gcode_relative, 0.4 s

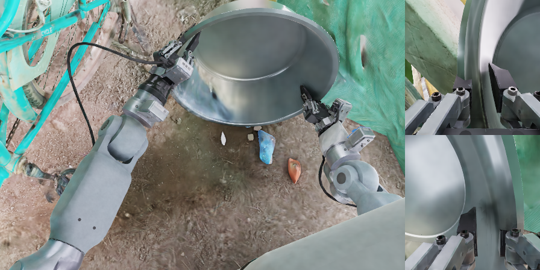R 433 -343 146, 94 -7 -33, -25 -81 -53, 16. L 588 -89 357, 63 -78 3, -62 -52 -59, 17. Camera 120 68 1195, 26 -10 -96, -35 -94 0

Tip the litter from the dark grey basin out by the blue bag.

T1 G91 G1 X-56.8 Y56.6 Z-4.4 A5.8 B15.2 C2.4 S0.1
T2 G91 G1 X-12.1 Y43.9 Z-30.2 A5.7 B15.0 C2.4 S0.4
